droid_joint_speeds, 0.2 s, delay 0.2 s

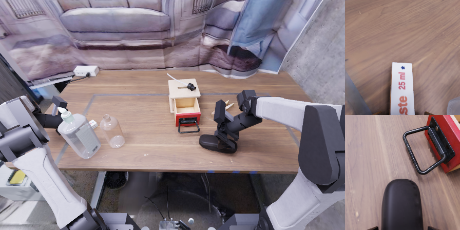R joints 1 99 64 -42 -35 -70, 333 -177 47, 17 58 -80, 97 -26 2, 74. L joints 42 135 109 -65 47 78, 390 468 20, 47 -57 -68, -64 -75 19, 63. Camera -66 20 618, 69 1 -72, 1 -100 -1

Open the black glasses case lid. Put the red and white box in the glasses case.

[0.00, 0.02, 0.00, -0.01, -0.01, -0.04, 0.00, 0.00, -0.01, -0.02, 0.01, 0.00, 0.00, 0.14]
